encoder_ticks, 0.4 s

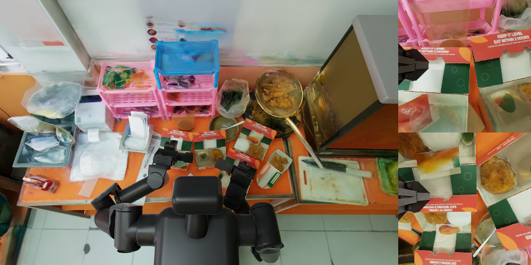R joints 17 -15 26 -137 116 51 94, 327 -235 111, 52 -24 -82, 73 -36 57, 0. L joints -16 40 -53 -129 -69 52 -62, 450 126 117, 71 -14 -69, -69 11 -72, 0. Camera -33 -9 1300, 42 0 -91, 1 -100 0
2238,1878,2343,488,3369,2630,3119,0,1862,2502,1444,578,1268,2644,1343,0

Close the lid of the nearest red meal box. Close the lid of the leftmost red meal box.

2236,1880,2349,493,3375,2626,3118,0,1858,2496,1437,586,1261,2639,1347,0
